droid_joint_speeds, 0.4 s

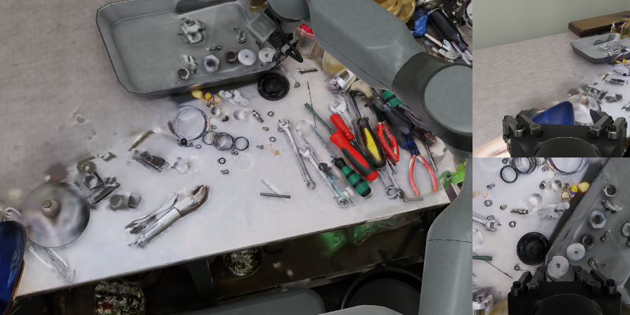R joints -144 -65 91 52 15 8 -65, 694 -187 88, 18 4 -98, 81 56 17, 37. L joints 134 -49 -113 -122 -52 33 48, 303 456 253, 77 -30 -56, -38 -93 -2, 89. Camera 91 14 1166, 34 -7 -94, -22 -98 0

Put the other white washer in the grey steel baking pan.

[-0.23, -0.25, -0.08, -0.45, -0.11, 0.27, 0.33, 1.00, 0.00, 0.00, 0.00, 0.00, 0.00, 0.00, 0.00, 0.00]
